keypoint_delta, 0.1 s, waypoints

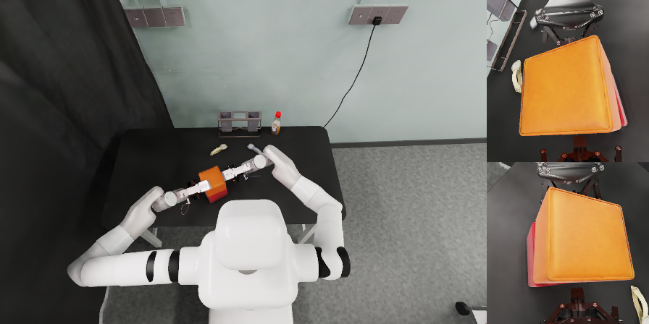R -74 1124 563, -70 72 3, -39 -41 83, 0. L -196 1129 504, 42 72 55, 39 41 -83, 0. Camera 1227, 1 87 50, 100 -1 0

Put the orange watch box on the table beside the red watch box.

R489498494501501499501501499 L509497504501499500501499500
